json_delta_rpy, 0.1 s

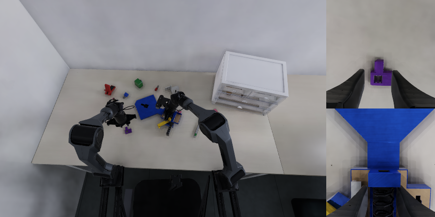R 373 13 37, 9 24 -97, 94 -35 0, 32. L 275 266 56, 0 0 -100, 31 -95 0, 30. Camera -93 13 992, 46 2 -89, 3 -100 -1

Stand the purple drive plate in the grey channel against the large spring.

{"right": {"position": {"x": 1.0, "y": 0.7, "z": -0.3}, "rotation": {"roll": 0.3, "pitch": -0.3, "yaw": 0.2}, "grip": 0.33}, "left": {"position": {"x": -0.3, "y": -0.6, "z": -7.0}, "grip": 0.31}}
